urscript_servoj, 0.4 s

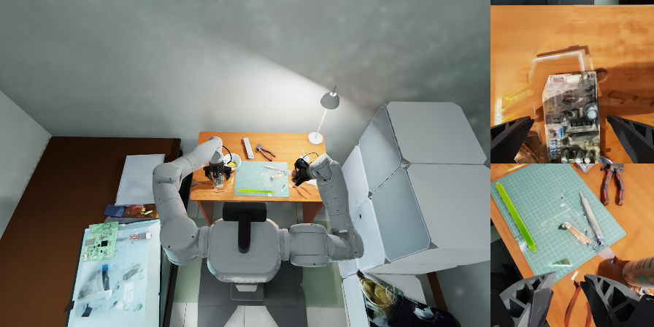R joints -82 -49 88 -108 -22 50 84, 409 -239 135, 27 39 -88, 82 -58 0, 31. L joints 15 -62 14 -60 21 -54 -61, 450 167 16, -17 0 -98, 0 100 0, 75. Camera -180 -24 1301, 50 3 -87, 3 -100 -2
servoj([-1.4299, -0.8465, 1.5412, -1.8792, -0.3841, 0.8747, 1.4652]) # right
rq_move(153) # right
servoj([0.2580, -1.0895, 0.2461, -1.0526, 0.3669, -0.9392, -1.0639]) # left
rq_move(13) # left

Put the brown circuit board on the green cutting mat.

servoj([0.2769, -1.0999, 0.2375, -1.0300, 0.3914, -0.9441, -1.0497]) # left
rq_move(10) # left
